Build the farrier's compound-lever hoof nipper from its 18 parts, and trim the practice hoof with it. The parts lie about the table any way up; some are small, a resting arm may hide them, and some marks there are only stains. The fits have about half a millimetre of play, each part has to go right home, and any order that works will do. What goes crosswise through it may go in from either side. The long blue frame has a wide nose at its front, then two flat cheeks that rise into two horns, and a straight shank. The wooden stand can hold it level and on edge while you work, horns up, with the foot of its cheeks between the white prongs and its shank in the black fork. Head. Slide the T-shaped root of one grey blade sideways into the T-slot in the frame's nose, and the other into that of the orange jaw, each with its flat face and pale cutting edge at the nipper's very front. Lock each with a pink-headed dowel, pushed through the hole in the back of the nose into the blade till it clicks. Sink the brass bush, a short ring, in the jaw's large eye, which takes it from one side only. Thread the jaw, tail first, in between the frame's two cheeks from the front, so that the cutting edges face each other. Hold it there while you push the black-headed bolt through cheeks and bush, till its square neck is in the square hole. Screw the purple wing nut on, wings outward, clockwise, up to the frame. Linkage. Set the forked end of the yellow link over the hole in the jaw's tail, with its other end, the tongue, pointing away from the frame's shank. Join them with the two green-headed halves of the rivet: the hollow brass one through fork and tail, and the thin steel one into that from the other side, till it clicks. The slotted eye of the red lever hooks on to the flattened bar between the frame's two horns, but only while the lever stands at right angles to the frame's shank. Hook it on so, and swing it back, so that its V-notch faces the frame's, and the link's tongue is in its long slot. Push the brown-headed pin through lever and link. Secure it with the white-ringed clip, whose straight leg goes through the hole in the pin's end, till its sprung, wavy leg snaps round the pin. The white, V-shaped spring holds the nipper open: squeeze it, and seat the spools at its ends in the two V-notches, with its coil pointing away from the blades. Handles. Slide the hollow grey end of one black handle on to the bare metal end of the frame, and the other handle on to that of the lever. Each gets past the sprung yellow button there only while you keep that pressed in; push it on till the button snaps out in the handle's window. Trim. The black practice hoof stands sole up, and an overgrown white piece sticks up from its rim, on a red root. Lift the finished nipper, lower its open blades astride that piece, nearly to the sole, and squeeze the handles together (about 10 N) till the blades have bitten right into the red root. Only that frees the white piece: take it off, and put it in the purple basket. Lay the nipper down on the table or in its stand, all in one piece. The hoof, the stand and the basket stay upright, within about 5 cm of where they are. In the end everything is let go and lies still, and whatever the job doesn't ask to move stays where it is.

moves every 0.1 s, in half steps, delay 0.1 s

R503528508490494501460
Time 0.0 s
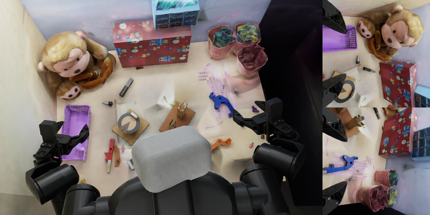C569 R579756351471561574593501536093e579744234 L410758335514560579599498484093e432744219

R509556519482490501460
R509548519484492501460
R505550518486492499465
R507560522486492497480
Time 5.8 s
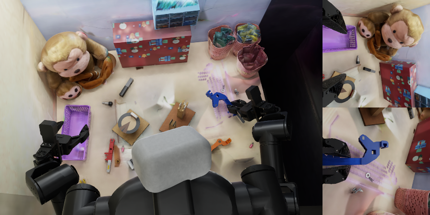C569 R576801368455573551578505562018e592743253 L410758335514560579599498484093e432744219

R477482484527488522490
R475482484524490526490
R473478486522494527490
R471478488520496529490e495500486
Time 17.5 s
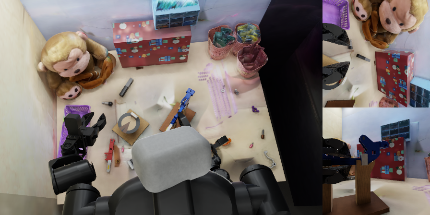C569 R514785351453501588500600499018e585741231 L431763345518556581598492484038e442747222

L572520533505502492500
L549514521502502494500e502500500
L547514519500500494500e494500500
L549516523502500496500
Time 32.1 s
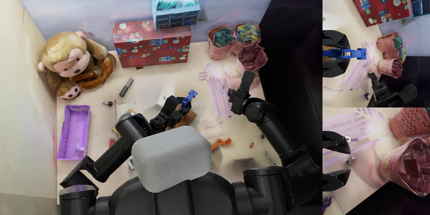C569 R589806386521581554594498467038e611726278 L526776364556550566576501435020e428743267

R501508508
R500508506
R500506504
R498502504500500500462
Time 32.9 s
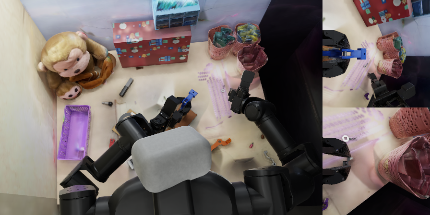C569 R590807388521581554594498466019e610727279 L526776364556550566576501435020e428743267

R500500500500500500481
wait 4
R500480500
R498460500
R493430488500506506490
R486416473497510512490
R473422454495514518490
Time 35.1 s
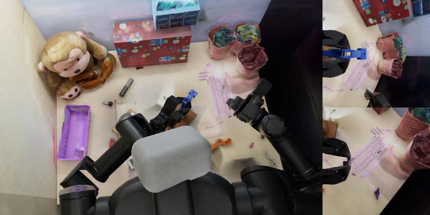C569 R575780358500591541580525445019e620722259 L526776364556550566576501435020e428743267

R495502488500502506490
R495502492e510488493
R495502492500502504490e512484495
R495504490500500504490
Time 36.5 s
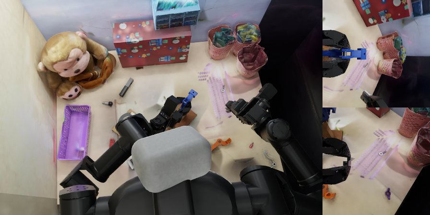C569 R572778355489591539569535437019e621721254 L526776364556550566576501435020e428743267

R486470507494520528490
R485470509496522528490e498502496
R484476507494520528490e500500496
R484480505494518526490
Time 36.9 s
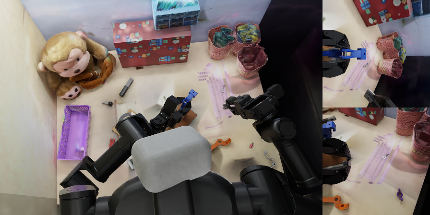C569 R568772356476589538551545426019e619723252 L526776364556550566576501435020e428743267

R488488507494518524490
R492494505495514520490
R494496504495514518490e500500494
R494500504495516520490e499500492
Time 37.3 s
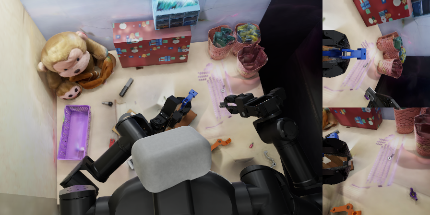C569 R565770357466586538534549420020e617725251 L526776364556550566576501435020e428743267

R494506502495514520490
R496508502497512516490
R502504502497506508490
hold
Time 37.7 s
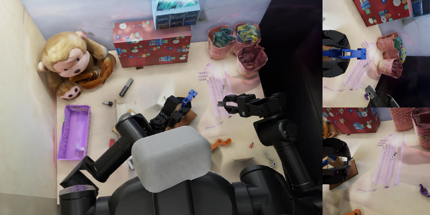C569 R564771357459583539521550416020e615726249 L526776364556550566576501435020e428743267

hold
hold
hold
R502500500508508493490
R500500500517516485490
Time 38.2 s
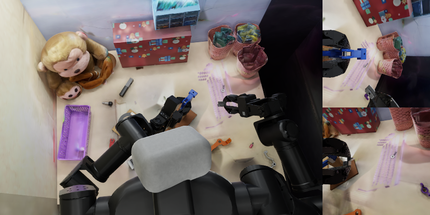C569 R565771358460583540520550416020e615727248 L526776364556550566576501435020e428743267

R488502493519516485490
R484502493521514487490
R486502493523514489490
R487504491523514489490
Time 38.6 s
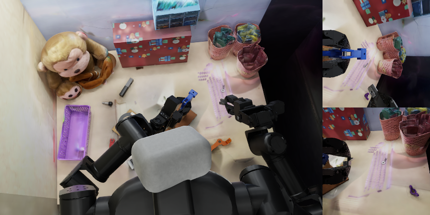C569 R565770359476579557516561422020e610730241 L526776364556550566576501435020e428743267

R487504491523514491490
R482504493524512496490
R486506493520474467490
R491508491514438435490
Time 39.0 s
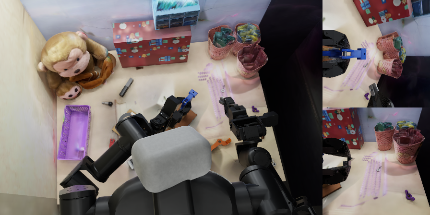C569 R563770358486569571519573434020e606730234 L526776364556550566576501435020e428743267

R506502498515426419490
R506504498513426421490e586416558
R504502498513426421490e570416565
R506498502515428421490
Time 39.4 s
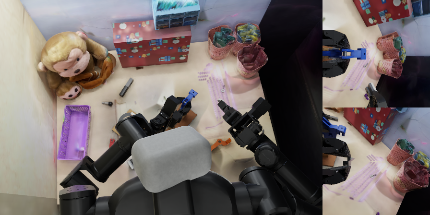C569 R562771357486569571581549468020e624714243 L526776364556550566576501435020e428743267

R504500500515426421490
R500500500513424421490
R498498500513426421490
R496494502515426423490e508456561
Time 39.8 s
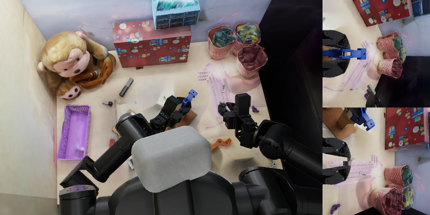C569 R564772357488569571597494522020e633697259 L526776364556550566576501435020e428743267

R494496502515424425490
R494492504515424425490
R492492503515426425490
R488492501515426425490
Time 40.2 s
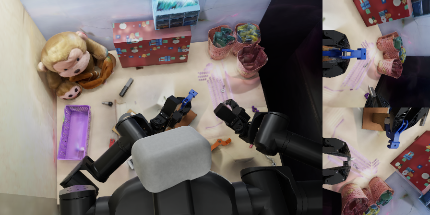C569 R565771358488569572554444563020e633693268 L526776364556550566576501435020e428743267

R486498495515424423490
R493500492516418415490
R499502490516408401490
R501502488519398387490
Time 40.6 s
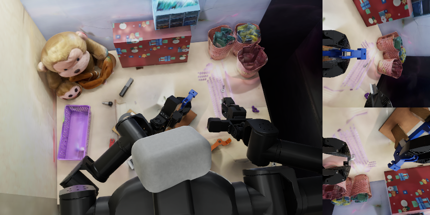C569 R562770360486567573501426568020e633693271 L526776364556550566576501435020e428743267

R511506485522388373490e510460493
R519512479525382359490e512452493
R531518478528380351490e512450493
R541522483528382351490e510452495
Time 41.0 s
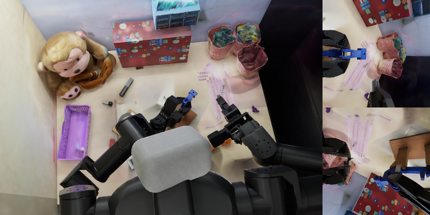C569 R557768359480566572437435542020e634689271 L526776364556550566576501435020e428743267

R551518493529392362490e506462498
R548508507528404378490
R529496516533452426490
R509486519540494473490
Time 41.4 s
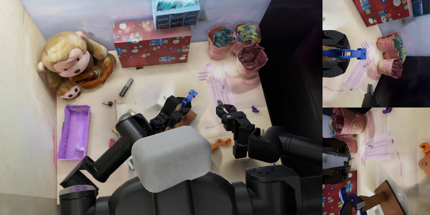C569 R562771357486566574402502480020e634685271 L526776364556550566576501435020e428743267

R491510489534504496490
R489518483532504500490
R493518488532500502490
R489516489532494506490
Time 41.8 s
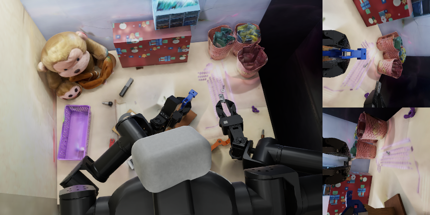C569 R561768360490542590403514483020e633693271 L526776364556550566576501435020e428743267

R493516490530490508490
R491514489528484508490
R486514493524476508490
R486514495519472509490e491528483
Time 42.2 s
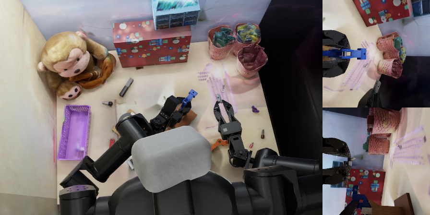C569 R558768359478520596404512476020e630701270 L526776364556550566576501435020e428743267

R482512497508468507490e499508488
R480510501496466502490
R469502508490468499490
R463500514488470497490
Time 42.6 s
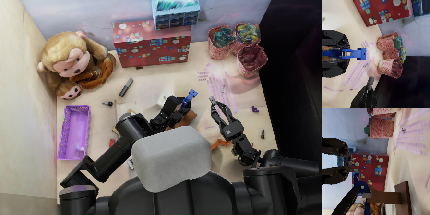C569 R552771358455516588412508453020e630703269 L526776364556550566576501435020e428743267

R473496510494482500490
R483496511498480502490
R482508505494468504490
R489516511494470502490
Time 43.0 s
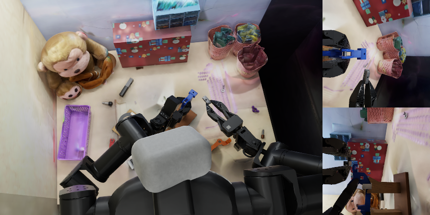C569 R546771359439521576423504437020e631700270 L526776364556550566576501435020e428743267

R495518514496480500490
R493520510496484500490
R493516508496488500490
R495512508496490500490
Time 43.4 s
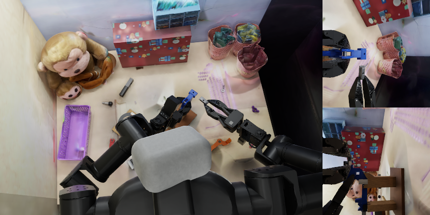C569 R545775360428523565433501426020e630702272 L526776364556550566576501435020e428743267

R496506504
R498502506
R494500506
R492500507
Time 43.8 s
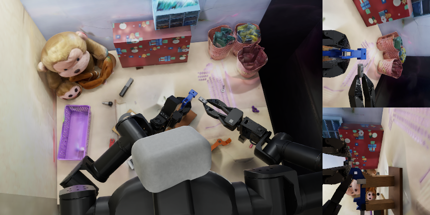C569 R544776361426524562436500423020e629703273 L526776364556550566576501435020e428743267

R489500509
R492500507
R496500506
hold
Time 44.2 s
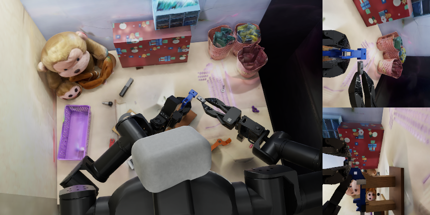C569 R542776363425524562436500423020e628703274 L526776364556550566576501435020e428743267

hold
hold
R498498500500500502490
R498496500500500504490
R496496502
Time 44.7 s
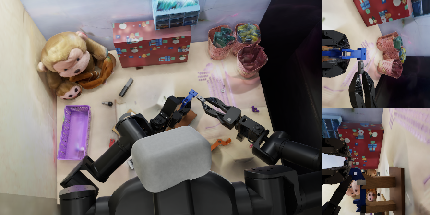C569 R542776363425523562436500423020e628704274 L526776364556550566576501435020e428743267

R494500504
R494500502
hold
hold
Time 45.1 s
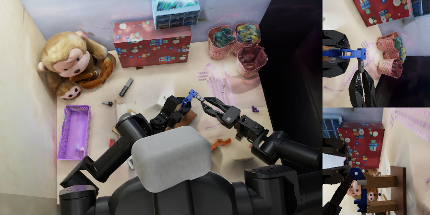C569 R541776363425523562436499423020e628704274 L526776364556550566576501435020e428743267

hold
R496500502500500502506
R494500506
R496500504
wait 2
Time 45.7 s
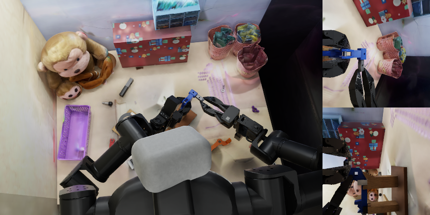C569 R540776364425522562436499423020e627705275 L526776364556550566576501435020e428743267

hold
R498502502498498500500
R496502504
R498500504
hold
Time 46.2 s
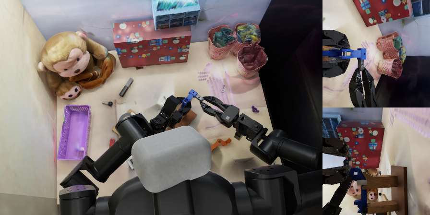C569 R540776364424523561437498423020e627705275 L526776364556550566576501435020e428743267

hold
hold
R498500502
R496500502
R496500502
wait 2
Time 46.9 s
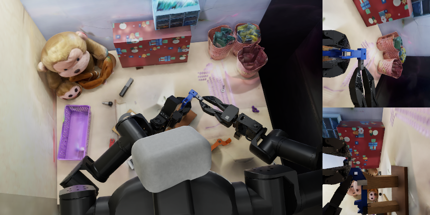C569 R539776365424523561437498423020e627705275 L526776364556550566576501435020e428743267

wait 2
R500500500
R496500502
R494500506
R494500506
R496498502
hold
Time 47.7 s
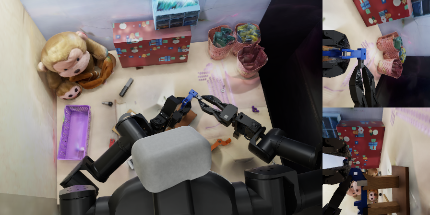C569 R538776365424523561437498423020e627706276 L526776364556550566576501435020e428743267

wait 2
R496500502500500500490
R494500506
R492500507
R500500500
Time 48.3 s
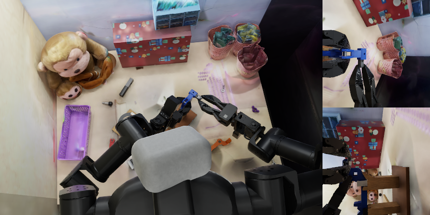C569 R538776366424523561437498423020e627706276 L526776364556550566576501435020e428743267

R500500500
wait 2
R498500502
R494500506
R492500507
R500500500
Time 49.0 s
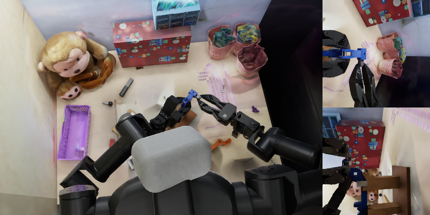C569 R537776367424523561437498423020e626706276 L526776364556550566576501435020e428743267

R500500500
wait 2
R496500502
R494500506
R494500506
R494500504
